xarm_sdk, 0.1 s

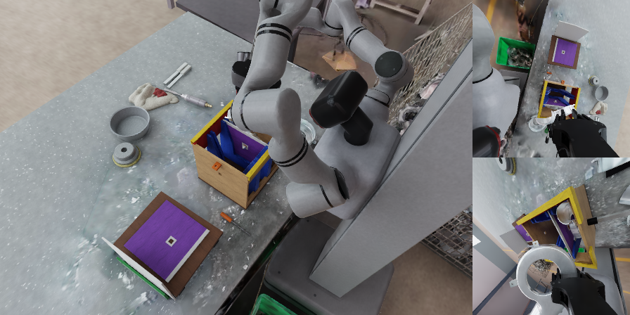R 276 -25 311, -39 67 -63, -50 -73 -47, 43. L 262 99 482, 18 -3 -98, 97 17 17, 25. Camera -27 595 1090, 31 -46 -83, -83 -56 0
right.set_servo_cartesian([275.6, -24.9, 310.8, -143.0, 38.2, -9.2])
right.set_gripper_position(573)
left.set_servo_cartesian([262.2, 98.6, 481.9, 170.1, 3.4, 99.6])
left.set_gripper_position(331)

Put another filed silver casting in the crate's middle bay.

right.set_servo_cartesian([277.9, -8.8, 315.3, -141.3, 41.5, -10.2])
right.set_gripper_position(0)
left.set_servo_cartesian([262.3, 98.4, 481.9, 170.1, 3.4, 99.6])
left.set_gripper_position(346)
